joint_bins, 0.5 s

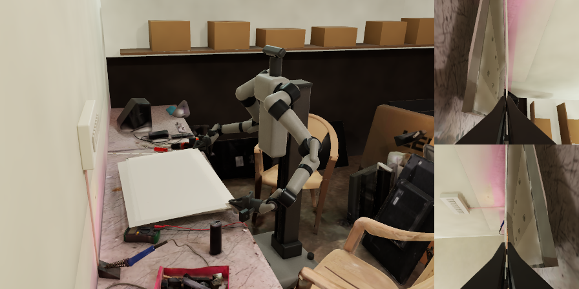R joints 36 26 43 -101 93 71 -34, 323 -319 88, 82 57 -4, -5 -1 -100, 2. L joints 22 51 22 -80 91 64 -56, 358 364 92, 73 -68 -4, 5 -1 100, 2. Camera 897 1709 880, -31 -89 -34, -94 33 0

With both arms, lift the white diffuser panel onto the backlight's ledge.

128 133 122 133 130 122 127 0 121 126 121 135 122 125 123 0
